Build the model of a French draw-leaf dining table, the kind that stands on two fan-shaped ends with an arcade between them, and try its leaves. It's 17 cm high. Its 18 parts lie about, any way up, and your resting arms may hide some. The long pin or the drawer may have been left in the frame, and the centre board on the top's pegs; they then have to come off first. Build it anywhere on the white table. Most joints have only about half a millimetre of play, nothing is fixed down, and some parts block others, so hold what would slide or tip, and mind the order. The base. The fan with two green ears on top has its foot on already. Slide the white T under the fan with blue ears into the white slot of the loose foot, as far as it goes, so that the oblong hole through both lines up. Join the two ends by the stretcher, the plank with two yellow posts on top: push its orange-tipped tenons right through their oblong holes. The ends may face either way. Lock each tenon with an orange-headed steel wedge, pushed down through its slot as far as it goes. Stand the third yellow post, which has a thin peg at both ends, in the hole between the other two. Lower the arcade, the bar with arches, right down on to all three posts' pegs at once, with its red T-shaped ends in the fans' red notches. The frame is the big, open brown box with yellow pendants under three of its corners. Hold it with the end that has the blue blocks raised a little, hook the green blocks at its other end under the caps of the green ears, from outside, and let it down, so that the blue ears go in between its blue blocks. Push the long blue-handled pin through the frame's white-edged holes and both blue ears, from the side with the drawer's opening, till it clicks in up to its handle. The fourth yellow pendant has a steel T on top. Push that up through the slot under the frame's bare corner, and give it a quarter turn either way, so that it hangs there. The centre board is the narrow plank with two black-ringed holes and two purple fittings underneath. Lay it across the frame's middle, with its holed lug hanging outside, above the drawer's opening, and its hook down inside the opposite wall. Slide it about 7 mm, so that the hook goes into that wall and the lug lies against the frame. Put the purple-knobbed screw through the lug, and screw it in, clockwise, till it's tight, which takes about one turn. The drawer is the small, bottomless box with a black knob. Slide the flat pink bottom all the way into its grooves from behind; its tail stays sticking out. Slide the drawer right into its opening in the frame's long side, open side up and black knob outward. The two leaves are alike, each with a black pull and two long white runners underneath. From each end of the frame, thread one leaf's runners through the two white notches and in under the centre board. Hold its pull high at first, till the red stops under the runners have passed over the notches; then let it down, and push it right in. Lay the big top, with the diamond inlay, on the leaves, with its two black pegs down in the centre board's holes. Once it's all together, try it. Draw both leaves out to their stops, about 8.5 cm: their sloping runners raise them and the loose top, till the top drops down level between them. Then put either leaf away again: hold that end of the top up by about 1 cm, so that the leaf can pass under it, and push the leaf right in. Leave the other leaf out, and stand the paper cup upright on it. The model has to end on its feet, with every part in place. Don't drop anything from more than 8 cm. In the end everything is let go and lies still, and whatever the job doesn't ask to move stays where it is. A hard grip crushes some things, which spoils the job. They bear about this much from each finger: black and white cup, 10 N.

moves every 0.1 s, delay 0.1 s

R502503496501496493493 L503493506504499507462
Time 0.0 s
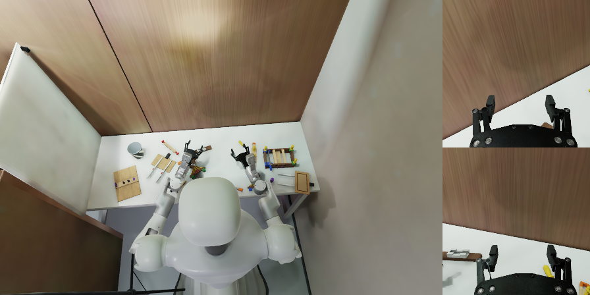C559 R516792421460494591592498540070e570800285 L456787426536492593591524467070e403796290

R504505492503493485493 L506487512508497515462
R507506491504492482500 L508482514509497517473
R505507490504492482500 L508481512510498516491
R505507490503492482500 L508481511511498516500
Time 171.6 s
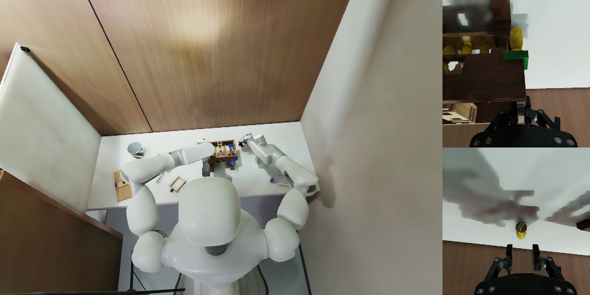C559 R525819447469578554415502448028e581744345 L470796420495586550400499493009e412712342

R492521510
R494516509
R497509506
R498505503
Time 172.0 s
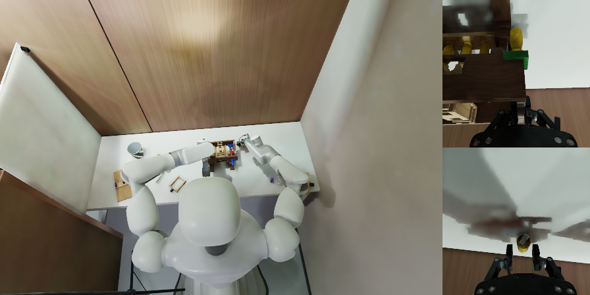C559 R522825452470578555415504447028e574747347 L470796420495586550400499493009e412712342

R500502501500500500472
R500501500500500500472
R500500500500500500484
R500500500500500500486
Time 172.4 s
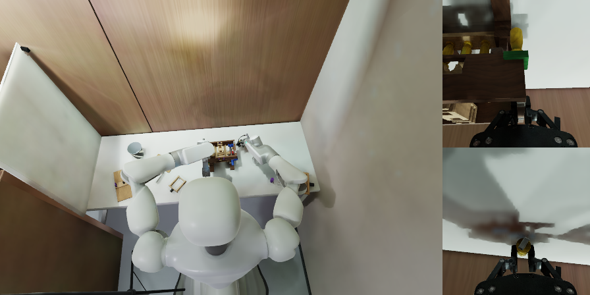C559 R522826452470578555415504447015e573747348 L470796420495586550400499493009e412712342

R500500500500500500486
R500500500500500500486
R500497500
R500494500
R501478501
R501462501
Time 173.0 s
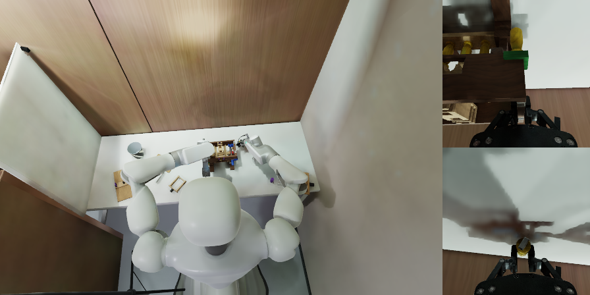C559 R522825451470578554415505447015e574746348 L470796420495586550400499493009e412712342

R500470503
R499488503
hold
hold
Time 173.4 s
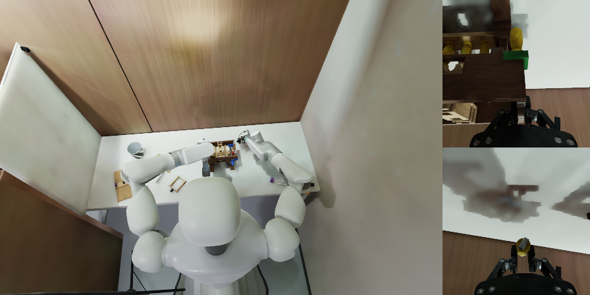C559 R522817452470578555415505447015e576743347 L470796420495586550400499493009e412712342

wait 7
R504500495497506505490
R508500491494512510490
R512502489492514511490
R511502489492514512490
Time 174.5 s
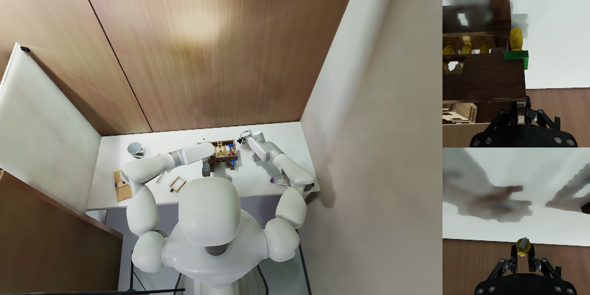C559 R524816450469579554410494457015e579744346 L470796420495586550400499493009e412712342

R510501490493514512490
R510503489493514511490
R508503488493514511490
R507502488493514512490
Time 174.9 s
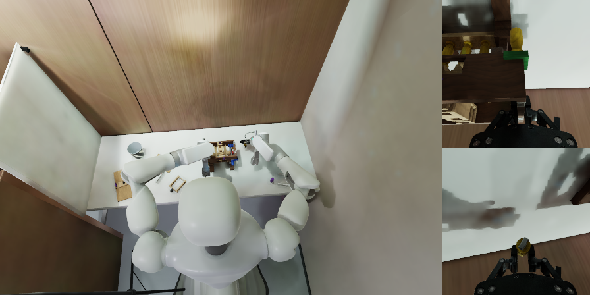C559 R527816447467579551406476476015e583747343 L470796420495586550400499493009e412712342

R506502489492514512490
R505502489492514511490
R502502489493514511490
R501502488493514511490
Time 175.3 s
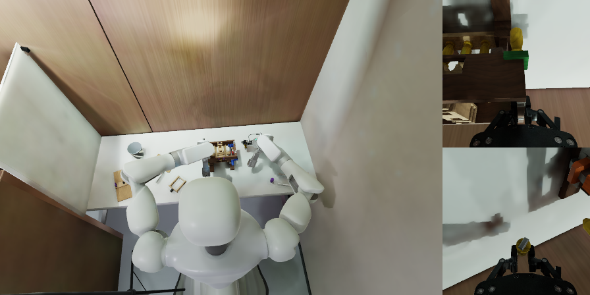C559 R529816442463579549410457502015e588750339 L470796420495586550400499493009e412712342

R501503488492514511490
R500502489492514512490
R500502488493514512490
R500503488493514511490
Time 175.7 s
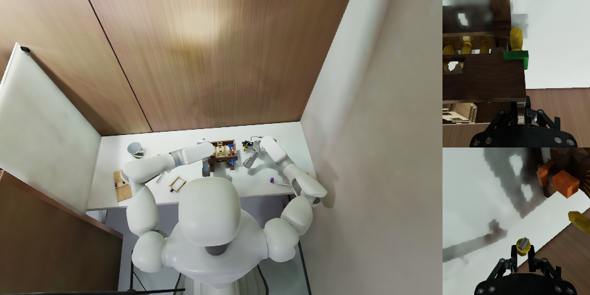C559 R529816437460578548421444526015e591753336 L470796420495586550400499493009e412712342

R500503487492514511490
R499502488492513511490
R499503488492513511490
R499503488493514511490
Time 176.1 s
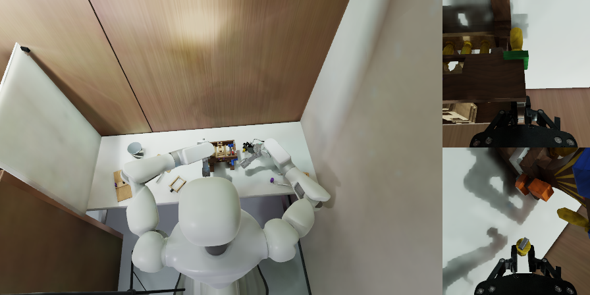C559 R528816433457577548439436547015e594755332 L470796420495586550400499493009e412712342

R500503487493514511490
R500502487492514511490
R499502487492514511490
R498502487492513511490
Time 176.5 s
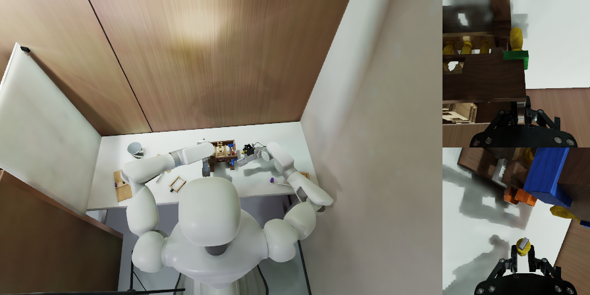C559 R528817429455575549462434565015e597757328 L470796420495586550400499493009e412712342

R499503488492513512490
R499502489493514512490e505510487
R500502488493514511490
R498502487492513511490
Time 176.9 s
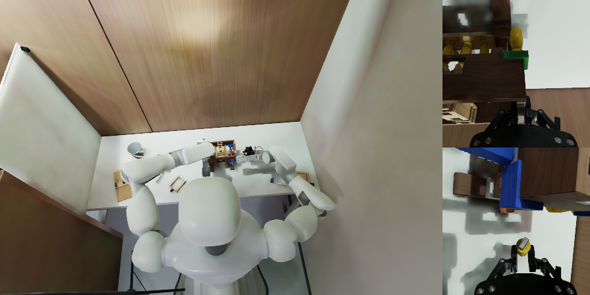C559 R527817424452572550488438578015e599760323 L470796420495586550400499493009e412712342

R499501488492514511490
R499501488493514512490
R498502487493513512490
R498503487492513511490
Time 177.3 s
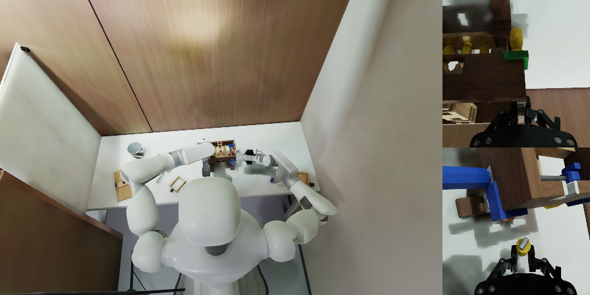C559 R526817420450570552514448584015e601763319 L470796420495586550400499493009e412712342

R495502488492514511490
R494502488493514511490
R492502487493513511490
R492502487492513511490
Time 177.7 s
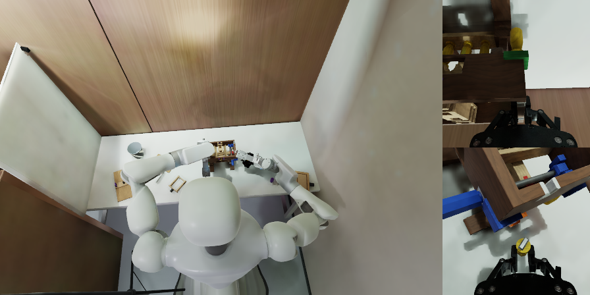C559 R524817415450568554540462584015e602766314 L470796420495586550400499493009e412712342

R489501487493514512490
R487501487493514512490
R486503486492513512490
R487501488493512511490
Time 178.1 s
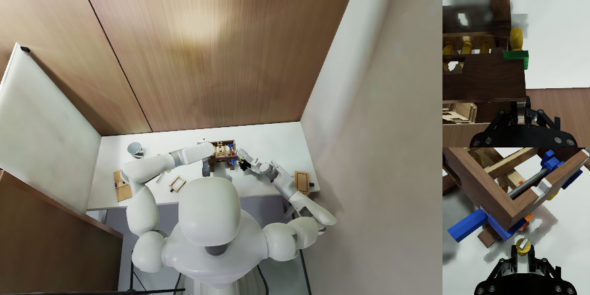C559 R520817411451566557562480576015e601771310 L470796420495586550400499493009e412712342

R491502491495507507490
R492501494497505505490
R493501495497507505490e490515492
R491501493496506505490e489516492
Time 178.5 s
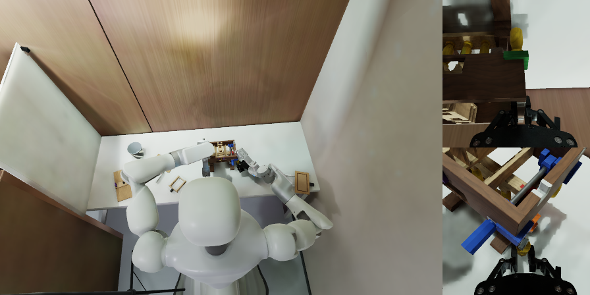C559 R517818408451564559572492569015e598776307 L470796420495586550400499493009e412712342

R493501494497505505490
R495500500499503503490
R495501502
R495500504499501501490
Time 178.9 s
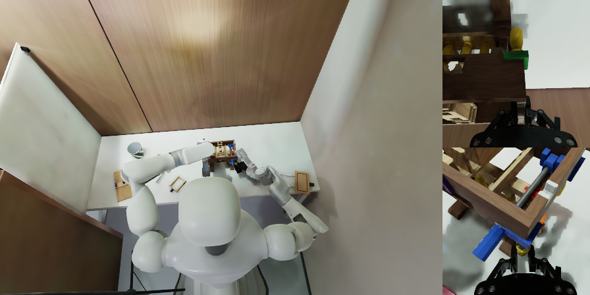C559 R514818406451564559576498565015e595781305 L470796420495586550400499493009e412712342

R497500503
hold
hold
hold
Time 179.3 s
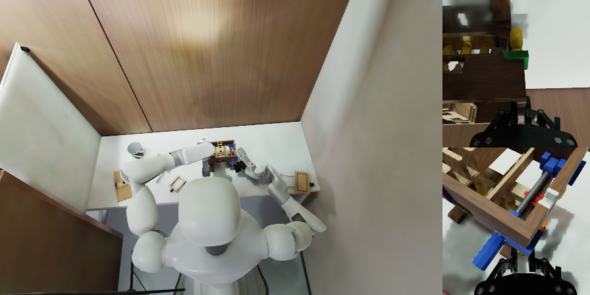C559 R513818407451564559577499564015e594782306 L470796420495586550400499493009e412712342

hold
R500497500
R500494500
R500491500
R500491500
R501491500
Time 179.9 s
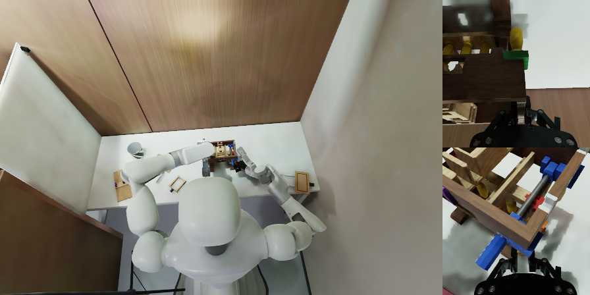C559 R513816407451564559577499564015e594782306 L470796420495586550400499493009e412712342

R501491501
R501492501
R501492501
R501494500
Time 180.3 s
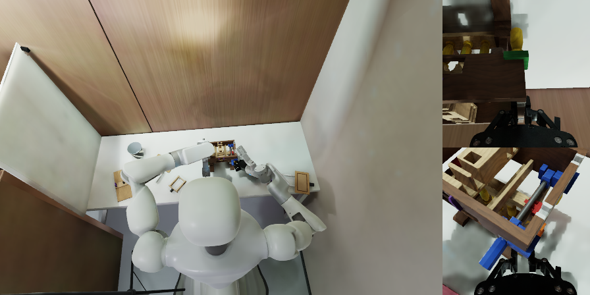C559 R513813407451564559577499564015e594781307 L470796420495586550400499493009e412712342

R500495501e504495502
R500497501e504496502
R500498501
R500498501
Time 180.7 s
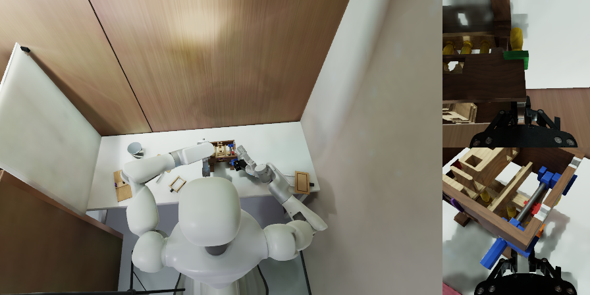C559 R513812407451564559577499564015e594780307 L470796420495586550400499493009e412712342

R500498501
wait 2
R500497500
R500496500
R500496500
R500497499
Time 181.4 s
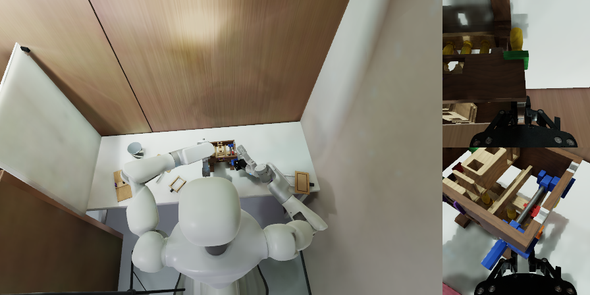C559 R513811407451564559577499564015e595779308 L470796420495586550400499493009e412712342

R500498500499492500490
R500498500499484500490e518473514
R501498501500481499490e516471516
R501498502501481499490
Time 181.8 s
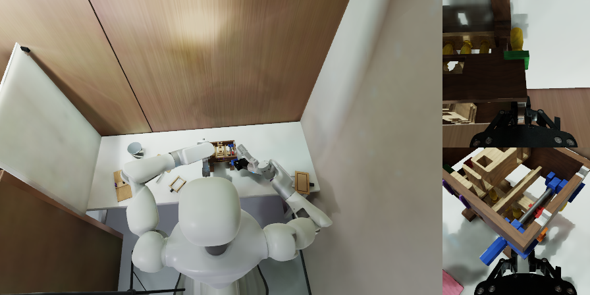C559 R513811407443565550566500575015e598774311 L470796419495586550400498493009e412712342

R501498502500481500490
R501498502500481500490
R501498502500481500490
R501498503500482500490
